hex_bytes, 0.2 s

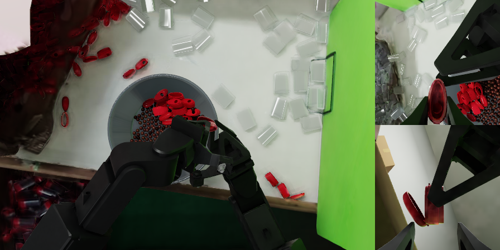R 66 1023 46, -36 -66 67, 34 -75 -56, 42. L 33 999 51, 48 77 41, -18 55 -82, 18. Camera 1298, 0 100 6, 100 0 0

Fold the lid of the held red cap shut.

8427F982C800800800948800800800800800800E18
